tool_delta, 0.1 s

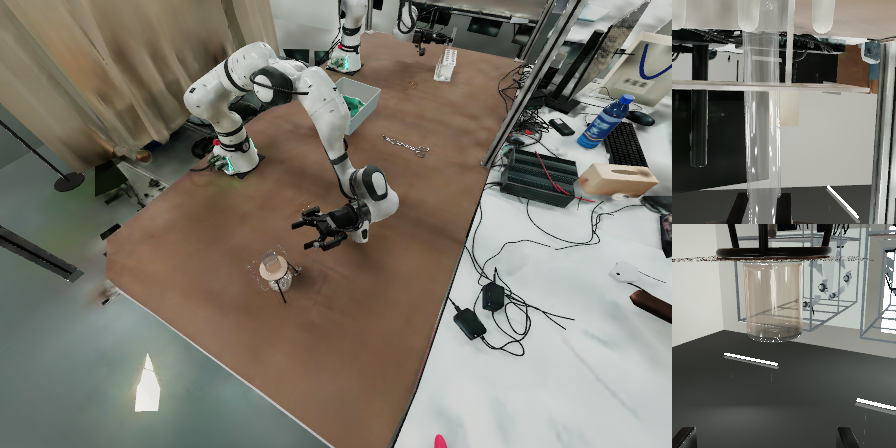R -112 631 407, -84 -15 -52, 52 0 -85, 75. L 694 686 1862, 96 4 -29, 29 5 96, 18. Camera 850, -1 81 58, 100 1 0

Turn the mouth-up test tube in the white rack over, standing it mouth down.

R500500500500500500501 L450493485500500500482
